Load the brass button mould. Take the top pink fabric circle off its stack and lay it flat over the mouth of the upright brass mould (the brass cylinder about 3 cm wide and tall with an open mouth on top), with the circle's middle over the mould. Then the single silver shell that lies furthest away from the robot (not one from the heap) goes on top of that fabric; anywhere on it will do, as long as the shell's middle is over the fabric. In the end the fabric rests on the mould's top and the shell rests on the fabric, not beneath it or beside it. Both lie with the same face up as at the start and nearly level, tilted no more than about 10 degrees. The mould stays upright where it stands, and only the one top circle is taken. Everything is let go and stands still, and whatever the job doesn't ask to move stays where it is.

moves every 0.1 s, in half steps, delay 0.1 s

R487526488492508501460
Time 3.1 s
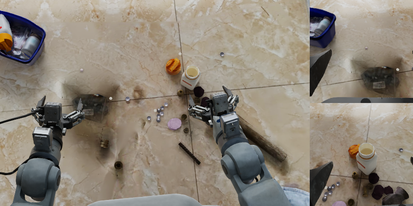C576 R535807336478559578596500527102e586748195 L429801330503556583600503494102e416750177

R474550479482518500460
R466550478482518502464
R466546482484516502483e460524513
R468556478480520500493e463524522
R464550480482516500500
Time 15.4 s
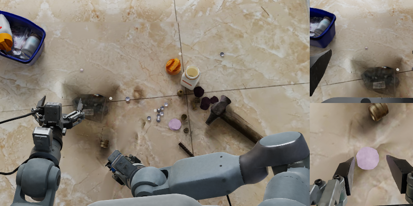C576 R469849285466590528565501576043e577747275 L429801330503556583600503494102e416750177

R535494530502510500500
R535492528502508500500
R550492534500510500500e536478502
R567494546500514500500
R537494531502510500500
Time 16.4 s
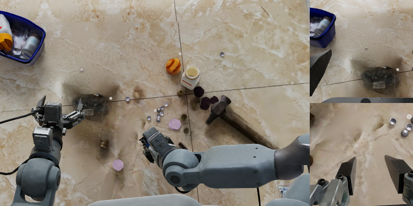C576 R495847303473589536580499561040e596738273 L429801330503556583600503494102e416750177

R549496530502512500500
R570498541502516500500
R539498525500508500500e524490483
R540498523500508500500e523492481
R549498530500512502500
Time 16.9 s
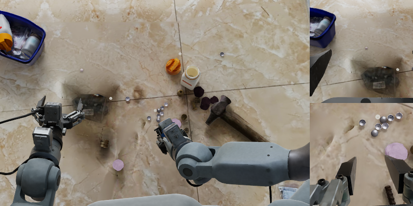C576 R504846309476589539584500554040e602734271 L429801330503556583600503494102e416750177

R572500541502516498500
R543500527502510498500
R541500527500508500500
R552500533500512500500
R571500549502516498500
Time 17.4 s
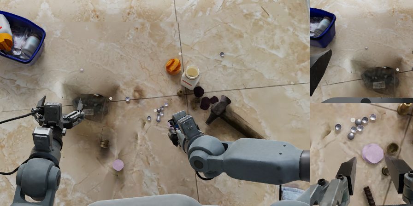C576 R518846317480589542590500544040e607731268 L429801330503556583600503494102e416750177

R541500529502510500500
R541500531502508500500e514494486
R550502538500512500500
R570502551502516498500
R543500531502510500500
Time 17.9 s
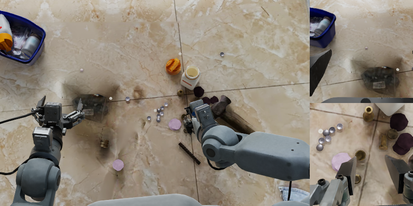C576 R530846327484588545594500534040e611728266 L429801330503556583600503494102e416750177

R541502531500508500500
R545502542500512500500
R565500558502516498500
R540500537502510498500
R538500539502508498500
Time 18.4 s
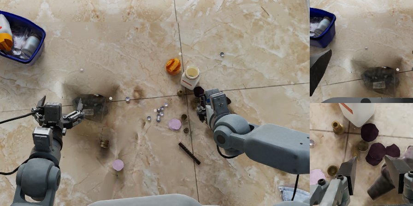C576 R539846335488588546597500526040e613726265 L429801330503556583600503494102e416750177

R540502549502512500500
R553500565502516500500
R533500542502510500500
R525502543502508500500e492510499
R528504554500512500500e488516503
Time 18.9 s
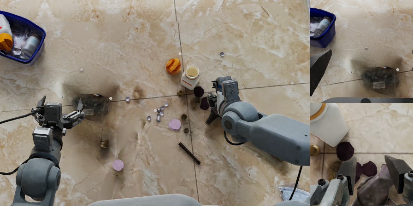C576 R549847346492587548599500516040e612725267 L429801330503556583600503494102e416750177

R540504567502516500500
R527502544502510500500
R521502547500508500500
R517504560500512500500
R519502573502514500500
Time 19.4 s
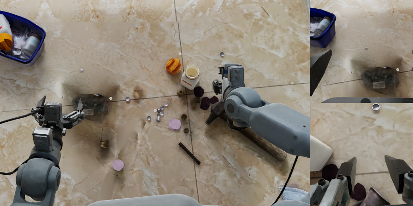C576 R555848359497587549600500505040e609728269 L429801330503556583600503494102e416750177

R516502548502510498500
R511502540502508498500
R506504537500506500500
R503500539500506500500
R506500533502506500500
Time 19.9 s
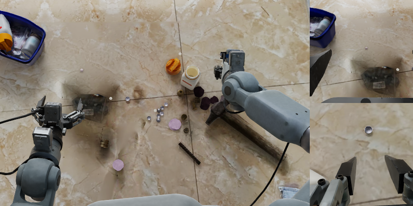C576 R557848369500587550600500499040e603731273 L429801330503556583600503494102e416750177

R503502525e483514504
R502502520500504500500
R500502516
R500502516500504500500
R502500516
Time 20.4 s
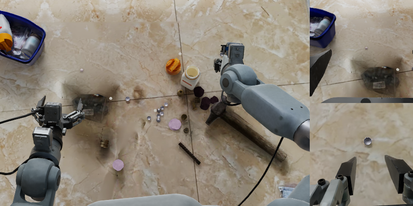C576 R557849374502586550600500495040e600733275 L429801330503556583600503494102e416750177

R502500516500504500500
R503500512
R501500506
hold
hold
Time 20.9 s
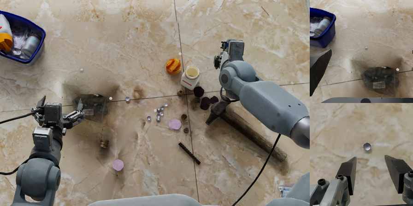C576 R557849376503586550600500493040e598734276 L429801330503556583600503494102e416750177

hold
R498514516500500500486
R498528530500500500486
R502536536500500500490
R510538535
R511536522
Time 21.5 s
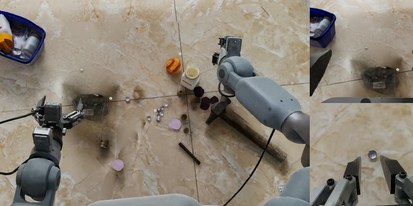C576 R556854382502586550600501494027e592736280 L429801330503556583600503494102e416750177

R509534507
R508526501
R504518498
R504512498
R502508498
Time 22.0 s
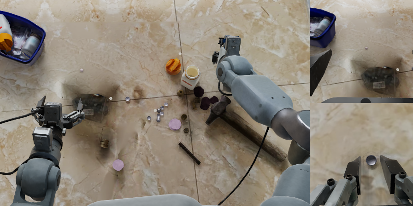C576 R557860384503586550600501493027e586738282 L429801330503556583600503494102e416750177

R502504498
R500504498
R500502498500498498485
R500502498500498498485
R498502498500500500489
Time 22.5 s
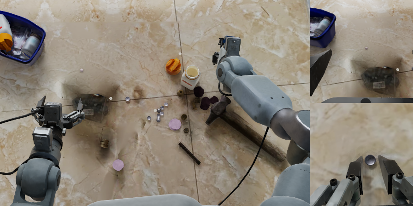C576 R557861384503586550600500493015e585738282 L429801330503556583600503494102e416750177

hold
hold
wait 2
R500492500
R500482500
R504446500
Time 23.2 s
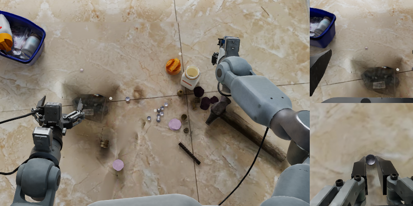C576 R557860384503587550600500493014e587738282 L429801330503556583600503494102e416750177

R504414502
R497434508
R489472509e511500491
Re499508492
hold
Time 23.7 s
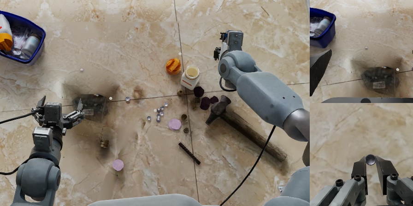C576 R557849384503586550600500493014e594734279 L429801330503556583600503494102e416750177

hold
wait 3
R501492472500494500500
R499484443500486500500
R501484424500484500500
R494490447500488500500
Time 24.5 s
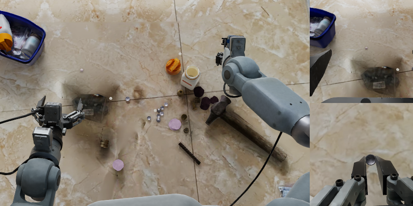C576 R558847376500586551600500500014e600733275 L429801330503556583600503494102e416750177

R484490448500488500500
R479486439500486500500
R481488423498484500500
R484492448500490500500
R476494451500490500500e518498472
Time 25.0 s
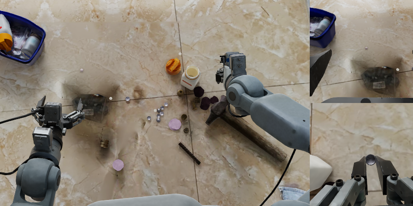C576 R554844362495586550599500511014e609729268 L429801330503556583600503494102e416750177

R469492442500486500500e520498470
R464492429498484502500
R478494453500490502500
R471496454500488500500
R462496447500486500500
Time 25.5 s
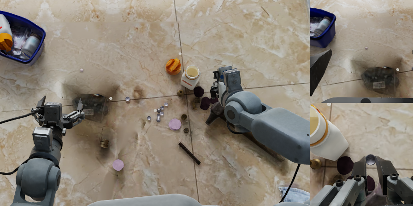C576 R547842350489586550598500521014e613727263 L429801330503556583600503494102e416750177

R451496436498484500500
R467498456500490500500
R465498457500490500500
R459498453500486500500
R447500441498484502500
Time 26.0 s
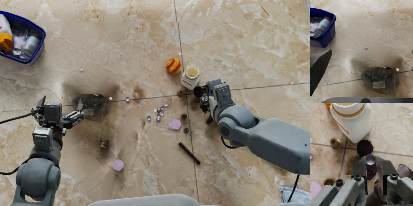C576 R537841338484586548595500533014e614728261 L429801330503556583600503494102e416750177

R465500459498490500500
R460502461500488500500e495514487
R449500458500486500500e492518487
R436502444498484502500
R456500464500490502500
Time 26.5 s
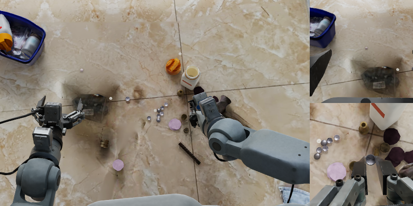C576 R527841329479586546591500542014e613730259 L429801330503556583600503494102e416750177

R458504465498490502500
R450504460500486500500
R435502452500484500500
R456502464498490500500
R456502466500490502500
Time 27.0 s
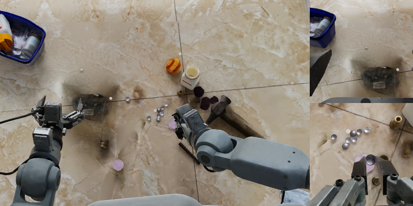C576 R515842320474586543586500552014e609733259 L429801330503556583600503494102e416750177

R450504464500486500500
R434506450498484500500
R455502468500490500500
R455502470500488502500
R450506464500486500500
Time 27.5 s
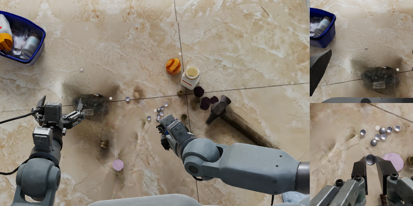C576 R503843312470586540580500560014e605738261 L429801330503556583600503494102e416750177

R435506454500484500500
R459504471500490500500
R461506471498490500500
R452510466500486500500
R435508456500484502500
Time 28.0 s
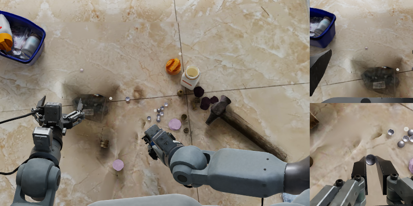C576 R491844304465586536572500569014e599742262 L429801330503556583600503494102e416750177

R459506469500490500500e475508521
R461506471500490500500e473506525
R452508466500486498500
R443508457500484500500
R459506471500490500500
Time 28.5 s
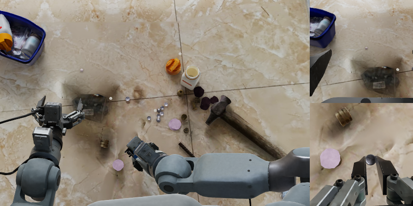C576 R476846293460586531563501578014e591745267 L429801330503556583600503494102e416750177

R473508475500492500500
R473506475500492500500e477502521
R473506473500492500500e477500525
R478502481500492500500
R486504484
